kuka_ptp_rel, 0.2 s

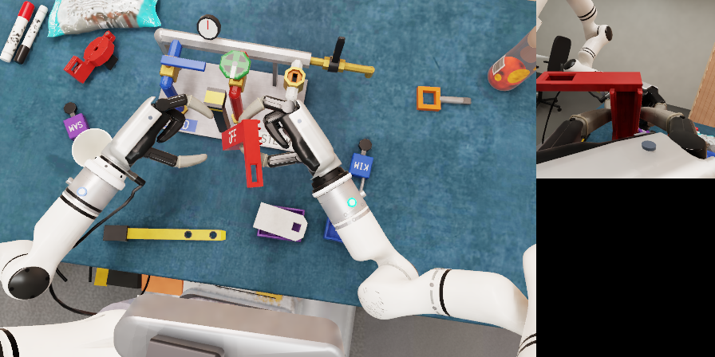R joints 33 -106 7 -82 -94 73 47, 302 15 235, -25 96 14, 95 22 20, 26, tips -4 72 125, -2 122 131, -9 86 77, -27 85 72, -46 91 69. L joints -19 -93 -4 -100 93 71 -21, 303 77 202, 5 -98 -18, 99 2 17, 54, tips -2 59 136, -1 134 144, 10 86 85, 28 87 81, 46 93 78. Camera 127 -52 755, 22 4 -97, 15 -99 -1

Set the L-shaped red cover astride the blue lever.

R: GRIP(0.0)
L: PTP_REL {A1 0.00, A2 -1.65, A3 -0.40, A4 -0.54, A5 -1.27, A6 -0.42, A7 2.53}
L: GRIP(50.5)
